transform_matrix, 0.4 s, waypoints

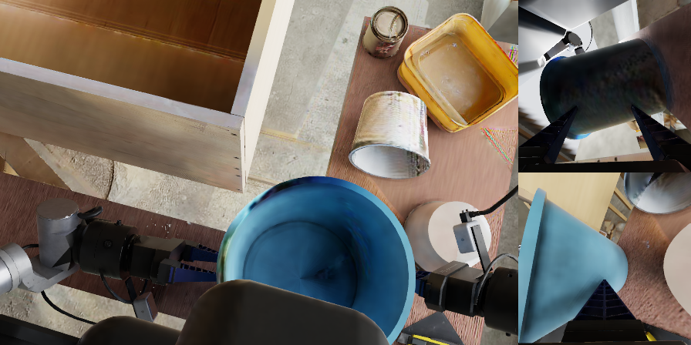R 241 -187 125, 10 83 -55, 41 -54 -74, 0. L 177 71 124, 4 -100 4, 33 -2 -94, 103. Camera 133 2 1083, 22 6 -97, 26 -97 0
right matrix: 0.906 0.409 0.104 0.241 0.147 -0.536 0.831 -0.187 0.396 -0.738 -0.546 0.125; gripper: 0.000
left matrix: -0.944 0.328 0.038 0.177 -0.049 -0.024 -0.999 0.071 -0.327 -0.944 0.039 0.124; gripper: 0.103

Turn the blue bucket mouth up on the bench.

right matrix: 0.906 0.414 0.094 0.241 0.150 -0.520 0.841 -0.193 0.397 -0.748 -0.533 0.123
left matrix: -0.943 0.331 0.042 0.175 -0.054 -0.028 -0.998 0.082 -0.329 -0.943 0.045 0.122
